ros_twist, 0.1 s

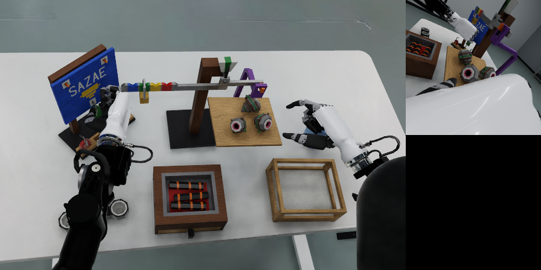R 472 -122 134, 24 96 -17, 87 -13 47, 55, tips -45 113 187, -44 185 202, -49 123 148, -68 130 137, -88 137 128. L 555 315 57, 55 60 -58, 69 -72 -9, 15, tips 36 117 189, 39 170 200, 43 125 148, 65 130 140, 85 134 133. Camera 21 201 850, 50 -15 -86, -7 -99 13

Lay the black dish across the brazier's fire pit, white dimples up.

right_twist: {linear: {x: 0.000, y: 0.000, z: 0.000}, angular: {x: 0.00, y: 0.00, z: 0.00}}
right_gripper: {position: 0.059}
right_thumb: {thumb_x: 0.000, thumb_y: 0.000, thumb_z: 0.000}
right_index: {index_x: 0.000, index_y: 0.000, index_z: 0.000}
right_middle: {middle_x: 0.000, middle_y: 0.000, middle_z: 0.000}
right_ring: {ring_x: 0.000, ring_y: 0.000, ring_z: 0.000}
right_little: {little_x: 0.000, little_y: 0.000, little_z: 0.000}
left_twist: {linear: {x: -0.078, y: -0.081, z: 0.073}, angular: {x: 0.00, y: 0.00, z: 0.00}}
left_gripper: {position: 0.020}
left_thumb: {thumb_x: 0.000, thumb_y: 0.000, thumb_z: 0.000}
left_index: {index_x: 0.000, index_y: 0.000, index_z: 0.000}
left_middle: {middle_x: 0.000, middle_y: 0.000, middle_z: 0.000}
left_ring: {ring_x: 0.000, ring_y: 0.000, ring_z: 0.000}
left_little: {little_x: 0.000, little_y: 0.000, little_z: 0.000}
